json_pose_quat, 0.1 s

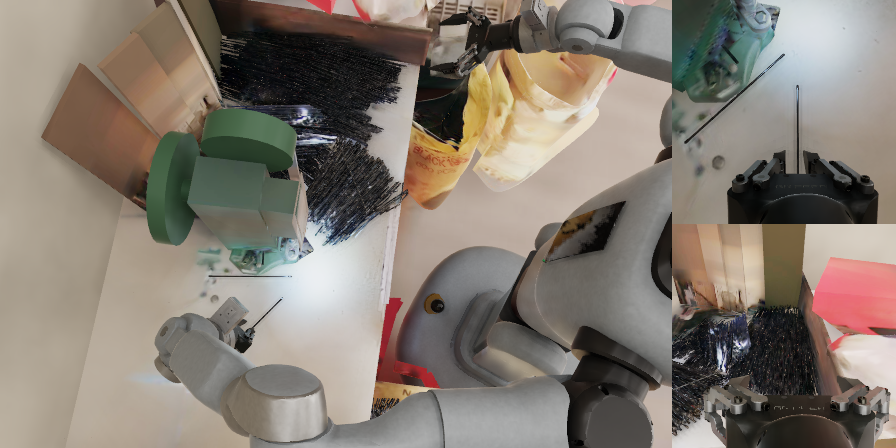R 431 -349 217, 80 21 -56, 27 -96 1, 102. L 496 322 29, -6 -25 -97, -97 25 0, 22. Camera 287 314 1270, 12 -22 -97, -87 -49 0
{"right": {"position": [0.431, -0.349, 0.217], "rotation": [0.058, -0.876, -0.121, -0.464], "gripper": 0.102}, "left": {"position": [0.496, 0.322, 0.029], "rotation": [0.103, 0.607, -0.784, 0.082], "gripper": 0.022}}

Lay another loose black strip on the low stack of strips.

{"left": {"position": [0.494, 0.323, 0.025], "rotation": [0.103, 0.604, -0.786, 0.082]}}
